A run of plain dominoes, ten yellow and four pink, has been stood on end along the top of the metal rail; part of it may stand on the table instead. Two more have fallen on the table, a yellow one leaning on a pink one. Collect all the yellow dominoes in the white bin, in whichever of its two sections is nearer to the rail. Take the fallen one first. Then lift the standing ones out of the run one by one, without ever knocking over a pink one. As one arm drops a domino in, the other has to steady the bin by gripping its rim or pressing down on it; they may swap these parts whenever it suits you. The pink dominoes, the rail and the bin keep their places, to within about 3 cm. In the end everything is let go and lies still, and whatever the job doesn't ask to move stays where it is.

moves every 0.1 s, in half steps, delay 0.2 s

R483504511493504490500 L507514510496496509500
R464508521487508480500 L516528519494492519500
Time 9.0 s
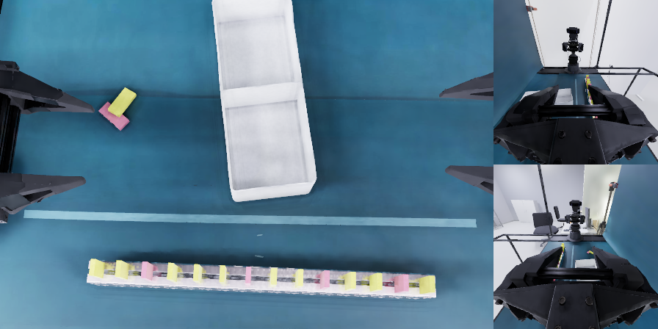C574 R545620292400496503503499600068 L462626291600506498498497400068

R436508542475516465495 L526548534488486533500
R418508558468522456495 L534556548482480543500
R411518568464528451493 L533564555480476549493
R413522572461530450500 L529568557478474549493
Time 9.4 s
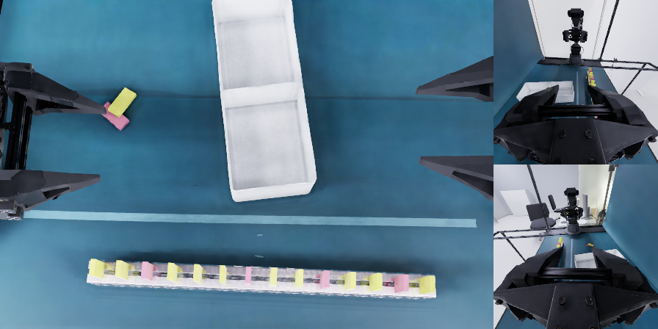C574 R535625299403522511514512598062 L466637296596529505508490401066

R422528576462534452495 L521568559476472549493
R429532580463534454500 L515568560477470548500
R438534581465536457495 L506566560479470547495
R446536582463538458500 L500566561479470547500
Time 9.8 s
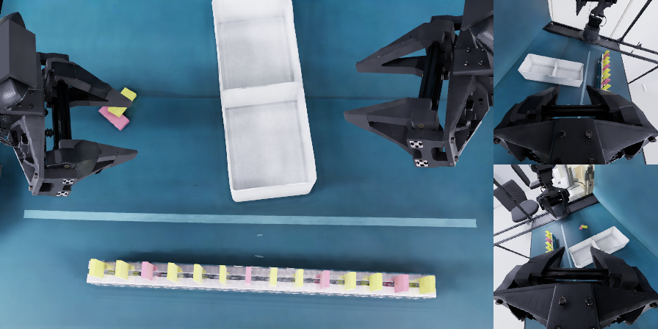C574 R522634312419556520540526588056 L469652306579559513529481406058

R454542582464540460495 L491562561479470547500
R462544583466542461500 L486562559478468545500
R472546582466544461500 L479556556477466543495
R477546582469544462500 L474554554477466543495
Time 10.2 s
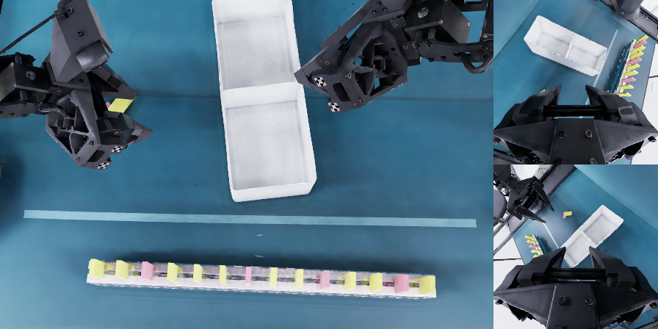C574 R515645324441578522564529571051 L467664314558580515549481415056

R486548582469546462494 L467552553477466543494
R494550580469546462494 L463550551477464543500
R501550576470546464494 L461544547479464542500
R506548573473546465500 L461540543480466540500
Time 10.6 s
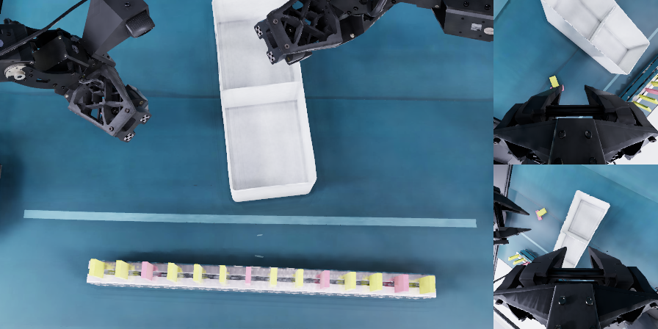C574 R514660339475596514590517540045 L459677323526596510573488433049

R510538562477540469500 L465530536483472533500
R512528554482534473500 L469522532487476527500
R509510538489524483500 L479510524492482520495
R506498529494518492500 L487504518495488512495
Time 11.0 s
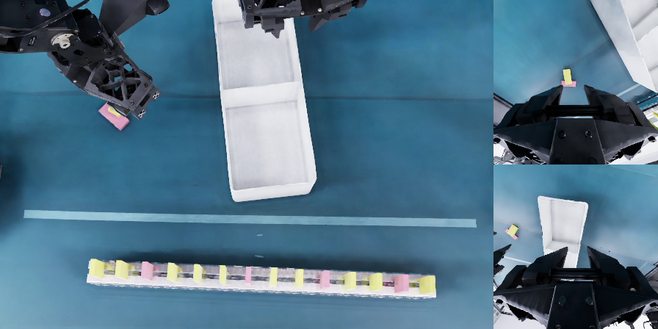C574 R516672348500600503599500517042 L453685328503600502584498446048

R498482517499510498500 L495496512498494505500
R495474512502506504500 L499492512
R494470510503504505500 L502490508
R494470510504502507500 L505488509
